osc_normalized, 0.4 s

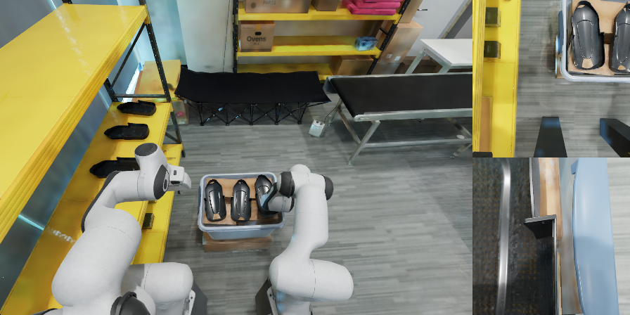R 547 -318 -155, 14 1 -99, 3 -100 0, 2. L 334 255 363, 2 -2 -100, 4 -100 2, 78. Camera -124 2 1157, 63 -3 -78, -3 -100 2

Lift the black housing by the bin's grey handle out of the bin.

[-0.010, 0.183, 0.594, 0.004, 0.007, 0.057, 1.00, 0.000, 0.000, 0.000, 0.000, 0.000, 0.000, -1.00]
